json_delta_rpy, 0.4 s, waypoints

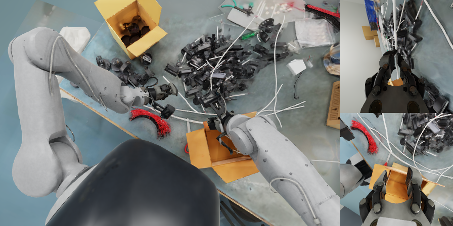R 393 -71 281, 19 37 -91, 88 -47 -1, 51. L 432 130 177, 70 -54 -47, -46 17 -87, 2. Camera 194 7 1017, 16 10 -98, 53 -85 0

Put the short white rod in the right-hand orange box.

{"right": {"position": {"x": 23.6, "y": 106.3, "z": -33.0}, "rotation": {"roll": -8.1, "pitch": 3.8, "yaw": 4.0}, "grip": 0.41}, "left": {"position": {"x": 10.4, "y": -16.5, "z": 11.9}, "rotation": {"roll": -2.9, "pitch": -6.7, "yaw": -4.3}, "grip": 0.00}}
